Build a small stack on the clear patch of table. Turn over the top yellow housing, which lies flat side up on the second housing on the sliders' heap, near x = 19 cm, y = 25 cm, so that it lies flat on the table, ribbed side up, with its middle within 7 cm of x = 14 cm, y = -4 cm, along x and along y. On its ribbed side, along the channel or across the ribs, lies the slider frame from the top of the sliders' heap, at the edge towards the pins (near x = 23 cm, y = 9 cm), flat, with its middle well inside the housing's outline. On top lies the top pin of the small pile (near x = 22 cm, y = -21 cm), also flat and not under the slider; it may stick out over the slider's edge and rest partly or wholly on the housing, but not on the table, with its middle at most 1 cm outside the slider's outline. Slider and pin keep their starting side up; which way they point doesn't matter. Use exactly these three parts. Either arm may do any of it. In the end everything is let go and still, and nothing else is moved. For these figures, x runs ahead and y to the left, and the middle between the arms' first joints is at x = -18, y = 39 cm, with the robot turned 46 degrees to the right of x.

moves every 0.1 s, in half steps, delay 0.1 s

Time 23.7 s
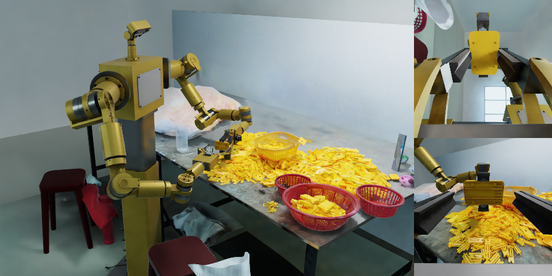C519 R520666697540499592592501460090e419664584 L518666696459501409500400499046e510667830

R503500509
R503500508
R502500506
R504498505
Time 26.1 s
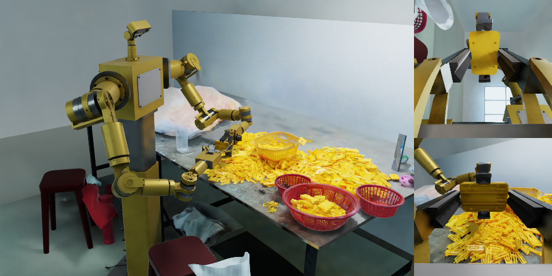C519 R522665702539498592592502461073e422665588 L519666696459501409500400499046e510667830

R500500500500500500491
R500500500500500500494
R500500500500500500494
R500500500500500500504
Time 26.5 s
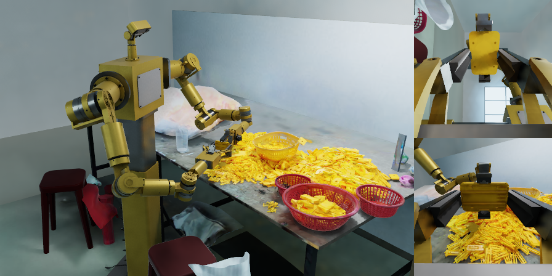C519 R522665702539498592592502461072e422665588 L519666696460501409500400499046e510667830

hold
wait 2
L500500500500500500517
L500500500500500500517
L500500500500500500513
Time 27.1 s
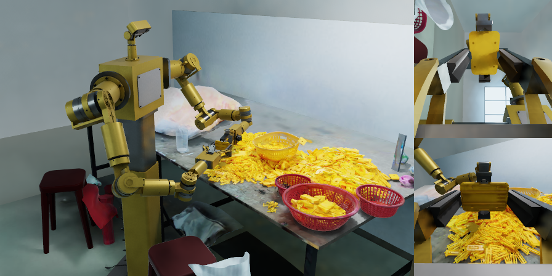C519 R522665702539498592592502461072e422665588 L519666696460501409500400499059e510667830

hold
hold
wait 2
R499500496 L506500511
R497500492 L510502522
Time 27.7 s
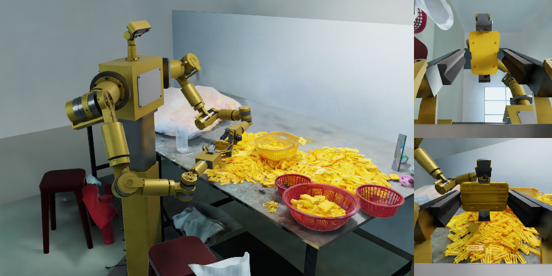C519 R522666702539498592592502461072e422665588 L518666697459500409500400500061e510667831

R497500491 L513504525
R497502491 L515504524
R497502492 L513502519
R502510489492502503500 L513508512504506488500
